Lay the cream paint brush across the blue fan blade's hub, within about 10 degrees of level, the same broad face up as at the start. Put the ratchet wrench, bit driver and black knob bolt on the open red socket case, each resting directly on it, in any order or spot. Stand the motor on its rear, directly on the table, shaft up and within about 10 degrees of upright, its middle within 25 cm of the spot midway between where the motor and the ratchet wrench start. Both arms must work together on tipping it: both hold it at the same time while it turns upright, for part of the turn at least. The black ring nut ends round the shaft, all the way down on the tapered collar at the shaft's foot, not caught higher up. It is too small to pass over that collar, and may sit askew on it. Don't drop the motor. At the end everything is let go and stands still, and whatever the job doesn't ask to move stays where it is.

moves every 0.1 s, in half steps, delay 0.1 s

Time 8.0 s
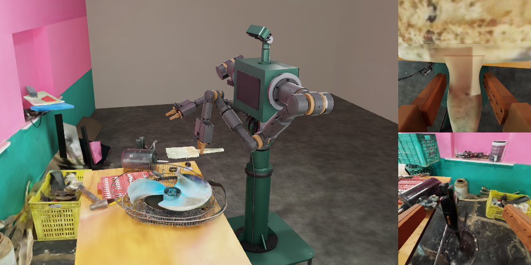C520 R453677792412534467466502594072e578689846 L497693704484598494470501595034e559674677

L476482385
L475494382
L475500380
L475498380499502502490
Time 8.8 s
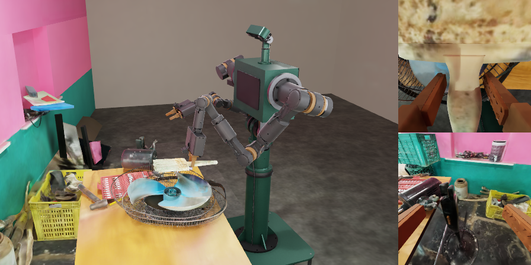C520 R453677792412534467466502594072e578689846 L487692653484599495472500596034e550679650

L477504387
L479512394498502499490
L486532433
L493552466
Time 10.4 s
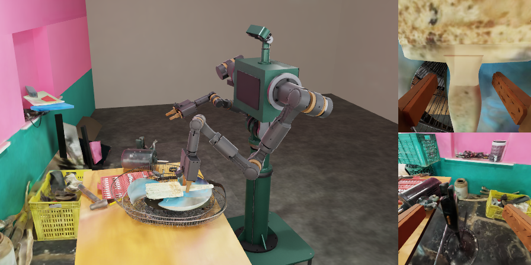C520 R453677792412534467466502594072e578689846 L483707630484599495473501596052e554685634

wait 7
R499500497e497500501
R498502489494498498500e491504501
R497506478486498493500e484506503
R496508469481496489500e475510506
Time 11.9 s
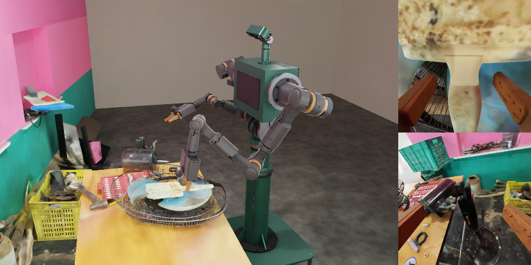C520 R452681779420537453464532587072e568692848 L483707630484599495473501596052e554685634

R497514437467494473500e438512513
R498518435467494469500e433510514
R500518436466494464500e429508515
R503518439468494461500e424504515
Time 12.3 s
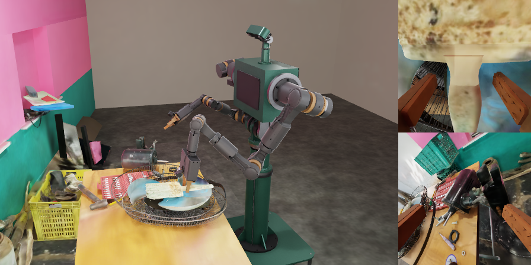C520 R452685765432541439472563573072e554694851 L483707630484599495473501596052e554685634

R503518444470496459500e424500515
R504518448471498456500e422496514
R507520451475498451500e418492515
R506520460480500450500e416488514
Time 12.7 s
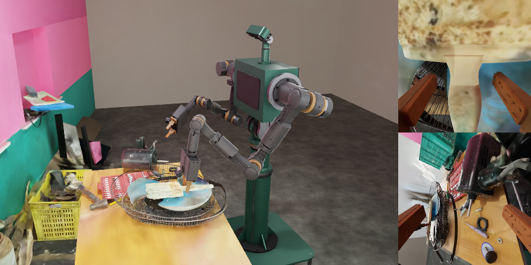C520 R454689752450547427498584555072e537693854 L483707630484599495473501596052e554685634

R505518468482504449500e420482516
R504516476486506446500e420478516
R504514484488508445500e424474515
R502512490492510446500e428470516
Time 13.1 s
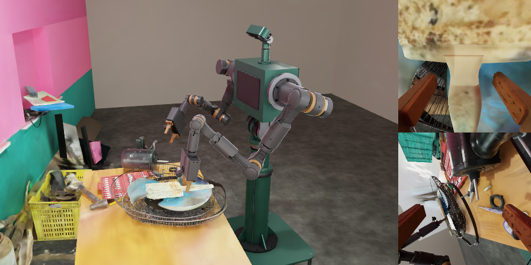C520 R456693746469555422537582543072e521689857 L483707630484599495473501596052e554685634

R501510496496514447500e433468516
R499506502498516448500e439466516
R498502506499516451500e443464516
R496498511500516453500e448464515
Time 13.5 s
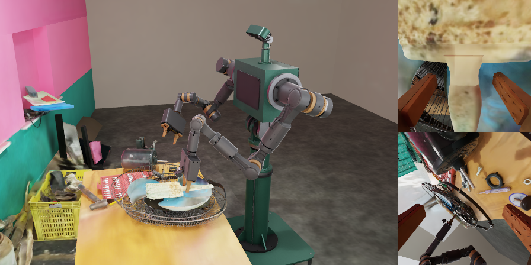C520 R457695746484562423571561534072e508682861 L483707630484599495473501596052e554685634

R495496513501518456500e454464515
R495494515502518458500e459466513
R495492515503516463500e464468512
R493490514503516467500e468470512
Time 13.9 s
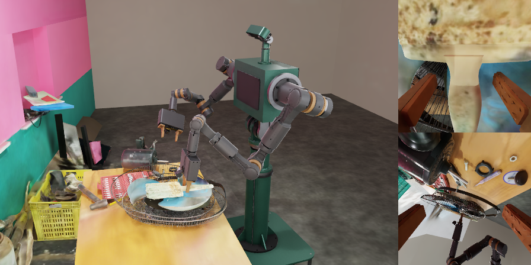C520 R457694748496565424591534524072e499675864 L483707630484599495473501596052e554685634

R495490513504516472500e473474509
R496490511504514476500e480478508
R497490509503510480500e483480506
R495492507500506487500e490486505
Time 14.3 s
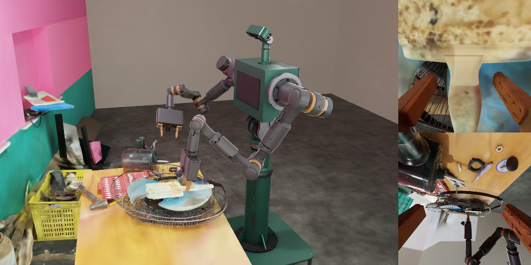C520 R457691750502567426598514515072e494670865 L483707630484599495473501596052e554685634

R496498505500504494500e494492504
Re497496501
hold
hold
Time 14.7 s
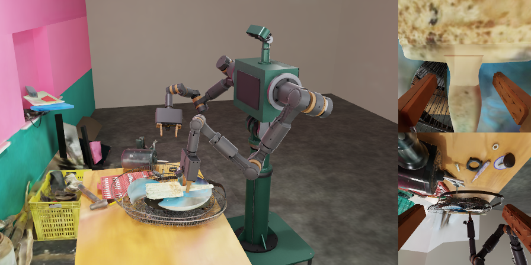C520 R457691751503567426598511514072e493669866 L483707630484599495473501596052e553685634

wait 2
R498502499505504504500 L500486500
R496504499510506508500 L500474500
R497504497509506510500 L497446501
R496504494511508510500 L497422501
R494506494518512515500 L484418532507502505500
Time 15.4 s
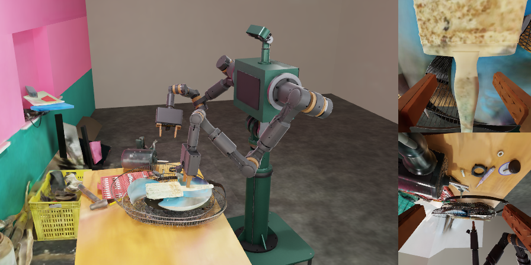C520 R455693751493573432598517508072e491669864 L483696630485599494473501596052e549681636

R493508491522516521500 L474422561514506509500
R493508489525518526500 L467456597521510512495
R494508487526518527500 L461490620525512513495
R494510487529518525500 L462506627526514511495
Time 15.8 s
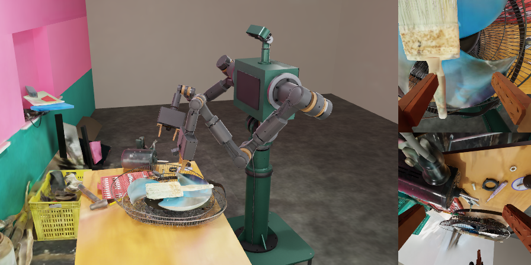C520 R452695750470582450594534499072e486671854 L476686649476597510479485597048e544675645

R493508485528518527500 L459508630527514514500
R493510485526518527500 L461508626525514513495
R491510484526518527500 L463508625526514511500
R493510485528518527500 L463510625526514511494
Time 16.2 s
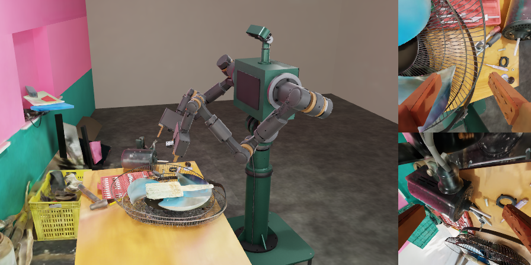C520 R450697748447581475585553495072e480673835 L466688677469590532492464593042e547675655

R495510485529520525500 L463508625525514513495
R494510487527520525500 L464508623526512511495
R493508485526518527500 L464510621526512511500
R490510488527518525500 L469524608522512510500
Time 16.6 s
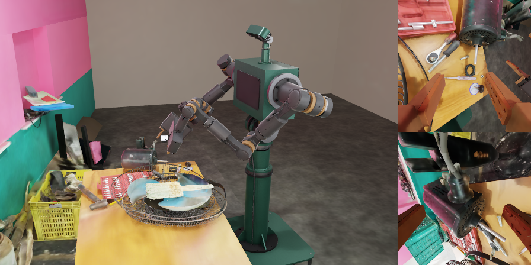C520 R448699746430571502571570496072e478674816 L457690705464577552506446584036e550674663

R490512488525518524500 L471538598518510509500
R481520495519512518500 L479560569511506506500
R470530500512508513500 L486576544506504502500
R471528504506506506500 L494572523
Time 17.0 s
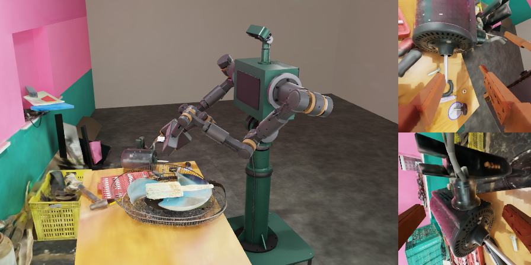C520 R443704745422559519560580500072e479674805 L452701721463570561514439578035e552674665

R477524504 L497562509
R483516506 L498544506
R490510505 L499528504
R496504501 L499512502
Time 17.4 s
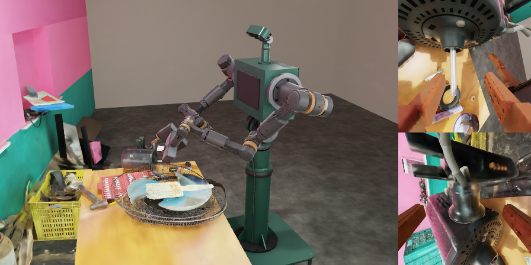C520 R440707745421558520560580500072e479674806 L451711723463570562514438578035e553676665

hold
hold
hold
R493506502 L500506500
R488510504 L500512500
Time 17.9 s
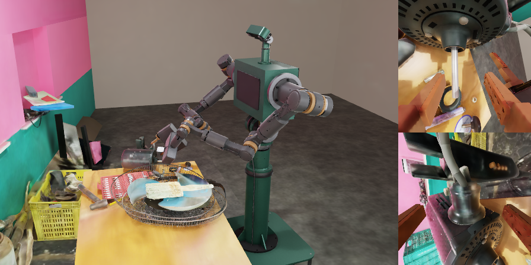C520 R439708745421558520560580500072e478674806 L451711723463570562514439578035e553676664

R481516506 L499520502500500500494
R475522506 L499526504500500500494
R472520507 L497524508500500500495
R474520508501498503500 L495520509
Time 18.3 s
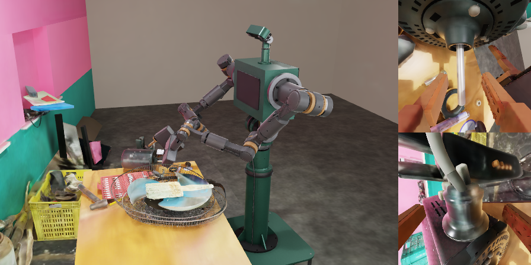C520 R434712746421559520560580500072e478674808 L451716724463570562513438578029e553676664

R481514506 L495512507
R488510504 L496508505
R493504502500500500460 L499504504500500500472
R497500501500500500460 L500500500500500500472
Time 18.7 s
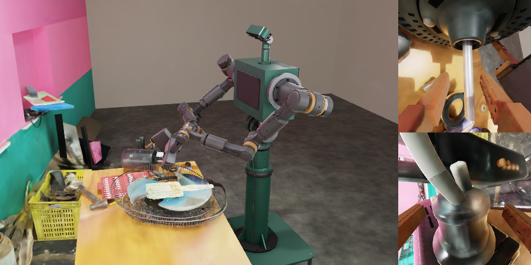C520 R431715747421558520559581501063e478673810 L451719725463570561513439578018e552676664

R500500500500500500460 L500500500500500500481
R500500500500500500460 L500500500500500500493
R500500500500500500460 L500500500500500500493
R500500500500500500460 L500500500500500500493
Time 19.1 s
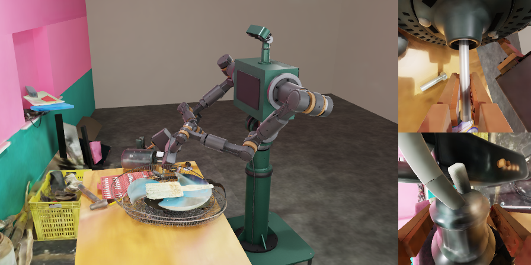C520 R431715747421558520559581501048e478673810 L451719725463570562513438578007e552676664

R500500500500500500460
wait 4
R500492500 L498494499
R500486500499502497490 L498486499499502502493
R500472500 L500470500498500499493
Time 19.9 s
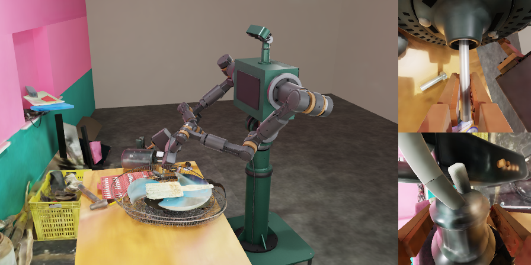C520 R431714747422559520560580501048e477673810 L451718725464570562512438577007e552675664

R501458498499500497490 L502458501
R507446498499498491490 L511440500501498492493
R516438497499496485490 L521430501501496485493
R525436490498494476490 L531420496500494477493
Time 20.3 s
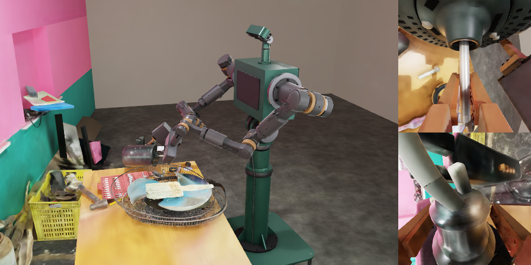C520 R434704747426565519567575504048e474670808 L454707725468573561506437578007e550672666

R534436483499492468490 L542414490501492468493
R539440474498490463490 L545414487502490465493e468462505
R541448468498490459490 L546416485502488460493e464458500
R545454465499490457490e501486445 L544422478501488458493
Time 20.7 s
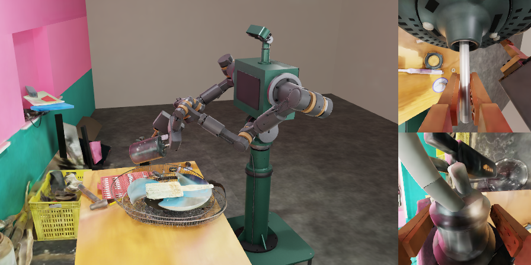C520 R443692742447584514585552512048e472665801 L464689722486579559481439577007e545664669

R544460467499490457490e507490441 L541428481502488458493
R546472468499490455490 L537434481503486456493
R544476467499490455490 L535442481501486456493e464452483
R545482470499488455490 L535448481501486456493e465458474
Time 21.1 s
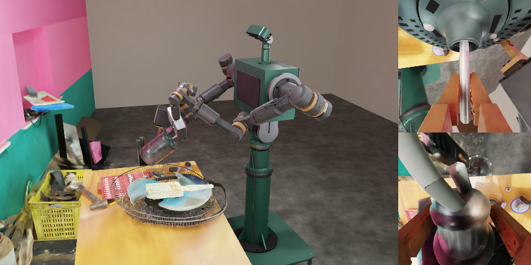C520 R453686736478597512596519521048e472661791 L474676717508580560454449573007e538653670

R544488471499490455490 L531458479501486456493
R548494475501490456490e520498452 L529466485501486456493
R549500477501490456490e524504451 L528472487501488456493
R555510477500488453490 L528480487500486453493
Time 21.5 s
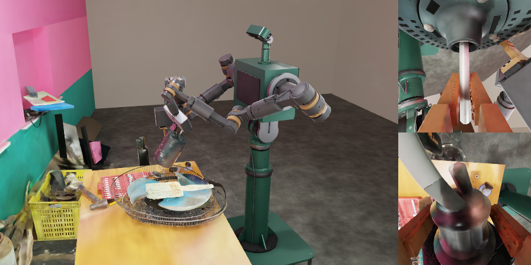C520 R463685731511599512594486530048e474659782 L481668713528573563433468567007e533646666

R551516482501490456490 L528490489499486455493e485488476
R547520487504490461490 L524500492500488460493e490502475
R546526491502492465490 L522512491500488464493
R541532494500494470490 L521518495501490468493
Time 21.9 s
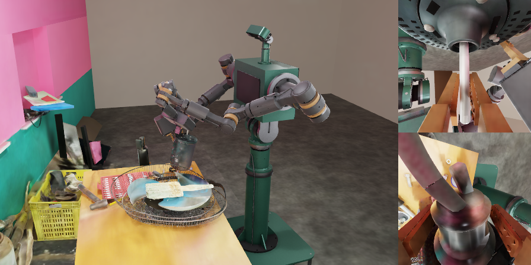C520 R474689728539591515583458537048e478661777 L487668712543561566421490561007e530644663

R536536496503494475490 L520526499499492472493
R524532498502496484490e521518489 L515528499497494484493
R515530501500498494490e519520494 L509528499498496493493
R509522499 L504520499
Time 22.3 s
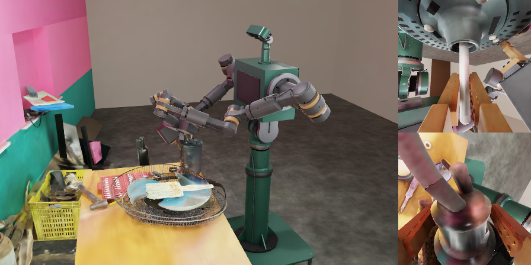C520 R479696727550585516576448539048e481664776 L490674711548555568419500558007e531646662

R502514501 L502512501
R500504500 L500506500e500510489
Le500508489
hold
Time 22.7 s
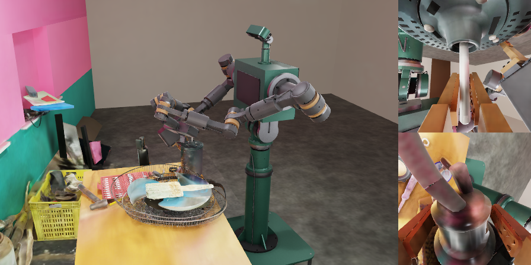C520 R480698727550585517576448539048e482665776 L490676711548555568418500558007e532648661

hold
hold
R501508503501500496490 L499508502499498496493
R502516505 L499516504498498493493
R501516503501502496490 L499514502
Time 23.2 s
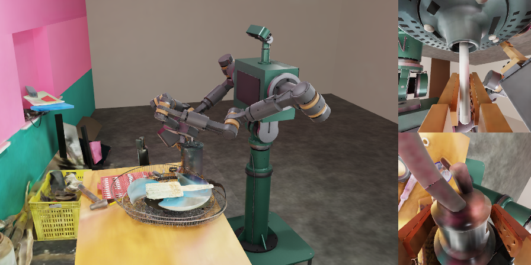C520 R480699728551584517575447540048e482665776 L490677712549554568418501558007e531648660

R499514502 L500512500
R500508500502502501524 L500508500501500498529
R502502501502502501524 L500502500501500498529
R500500500500500500520 L500500500501500503522
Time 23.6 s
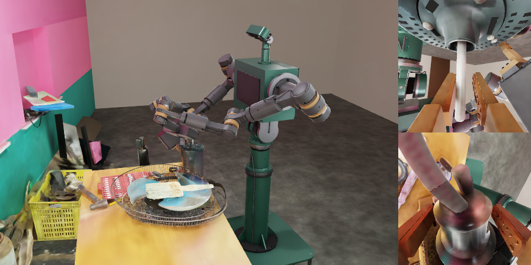C520 R480701728552584517575446539062e482666776 L490678712549554568418504557025e531648659

R500500500500500500509 L500500500501500503510
hold
hold
hold
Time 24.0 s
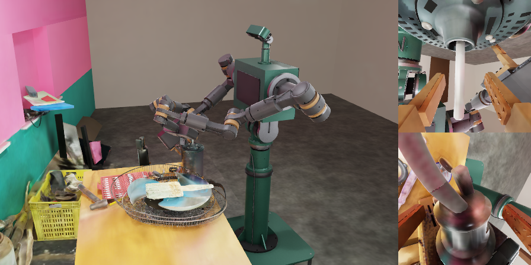C520 R480701728552584517575446539071e482666776 L490678712549554569418503556036e531648659

hold
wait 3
R492488497 L499486497
R485476495 L498474495
R466450488 L492450480498504506500
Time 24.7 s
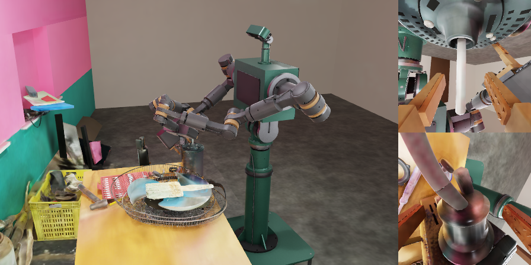C520 R478699728552584517575446538071e481663775 L490676711549554568418503557036e531647659

R452428480497500501500 L491428465498508512500
R437462456477508515487 L498456435494520534500
R430502436459516525487 L508488409490530552500
R430532434451520529480 L512502402488532555500
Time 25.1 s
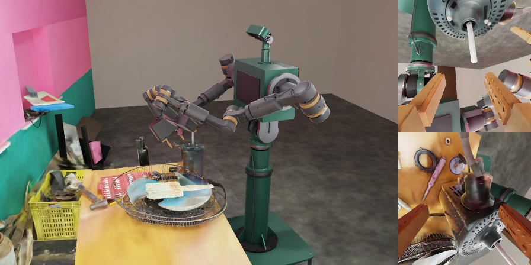C520 R466691718544590500582460541060e477658776 L490666698544568559429487569036e530647657

R437548433449520528485 L511502404490534558500
R443556439452518527480 L512504402488534557500
R450560439454518526486 L512502402488532557500
R471564457470512517491 L511502400488534557500e510554419
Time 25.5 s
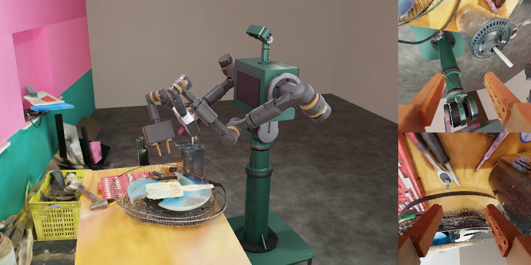C520 R452702703520589460593496537034e480669785 L492666677522588543461468586036e532656648

R492564476487504506500 L511504400488534555500e512552402
R500548487 L512504398486532555500
R502530494 L513502400488532557500
R501514498 L511502410490530552500
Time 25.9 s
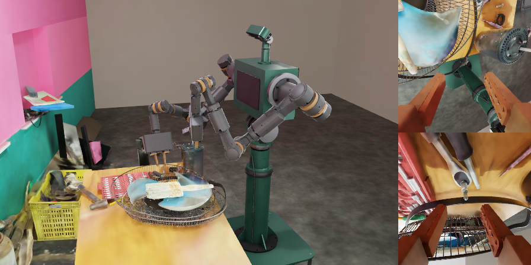C520 R450712699517587454594500535030e485675788 L494666655491594533500467594036e536666629

L510500419490526545500
L507502439493518531500e533524414
L508502456494512521500e528516434
L505500463495510519500
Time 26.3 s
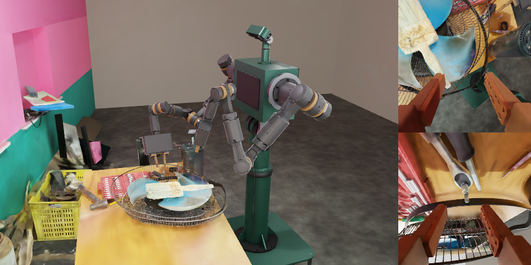C520 R450712699517587454594501535030e485675788 L496666642472591531523475594036e542672613

L505502470496508516500
L504502484497504508500
L501502496
hold
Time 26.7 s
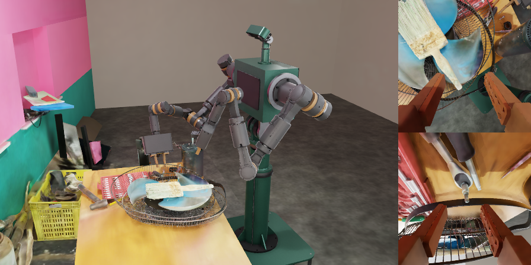C520 R450712699517587454594501535030e485676788 L497666638467589530529479593036e546674607

hold
R503508497
R506516496499498502500
R507526492
R509532488
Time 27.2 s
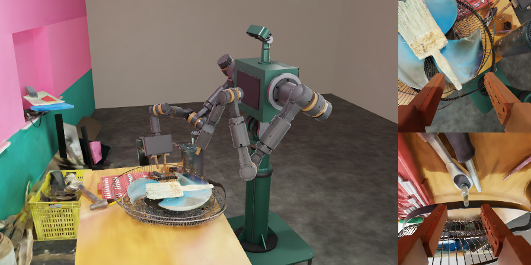C520 R451715698516587454593502536030e486676788 L497666638466589530529479593036e546674607

R509532486
R508530484
R506524489
R505516493
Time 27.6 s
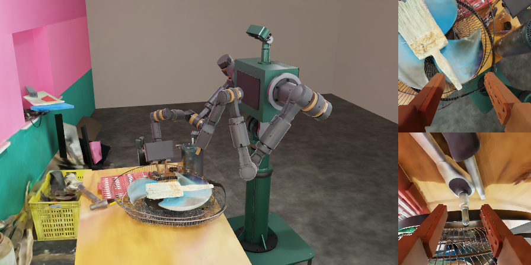C520 R453722695516587454593502536030e488677787 L496666638466589530529479593036e546674607

R501506496500498500469
R503502499500498500469
R500500500500500500479
R500500500500500500490
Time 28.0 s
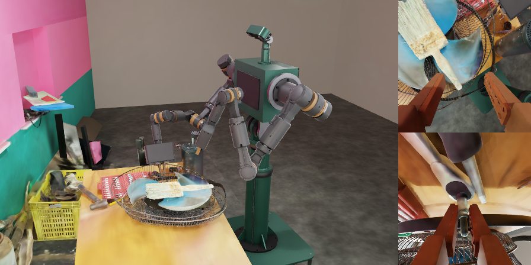C520 R453723695516587454593502537007e488677786 L496666638466589530529479593036e546674607

R500500500501500498493
R500500500501500498493
R500500500500500500493
hold
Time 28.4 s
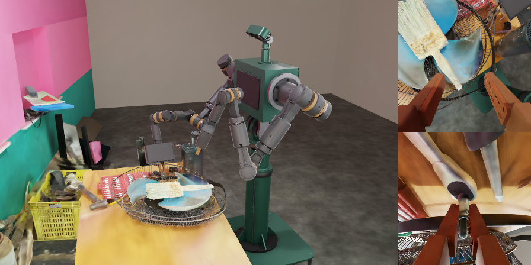C520 R453723695517587454593501537007e488677786 L496666638466589530529479593036e546674607

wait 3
R499488502
R499476504
R495450502
R492428504499502502493
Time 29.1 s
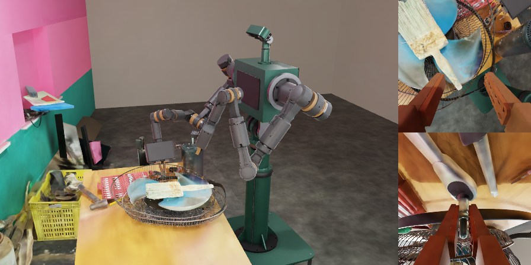C520 R453718696518588455593500537007e487676786 L496666638466589530529479593036e546674607

R458438487495514509493
R424454470491526514493
R408476460488532515493
R399494455488536517493
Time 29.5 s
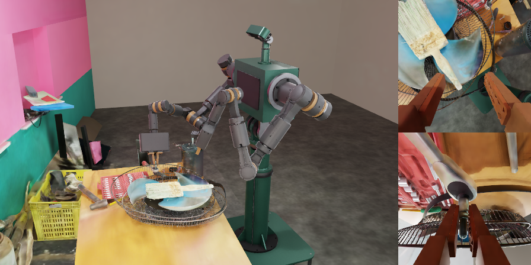C520 R439707690501585447597511520007e484673785 L496666638466589530529479593036e546674607

R419518464491530514493
R441534474491520512493
R472542488496510505493
R496546499
